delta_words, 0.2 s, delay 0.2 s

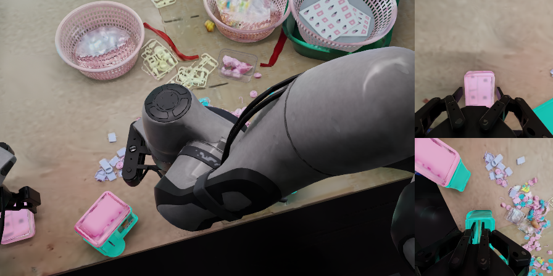R -57 879 304, 0 100 0, 9 0 100, 18. L -432 939 252, 1 100 -1, 96 0 28, 88. Camera 955, 0 90 43, 100 0 0

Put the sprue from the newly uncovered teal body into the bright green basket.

R down 12 tipaway 0 close 1 L right 3 up 13 near 1 tipaway 0 open 1
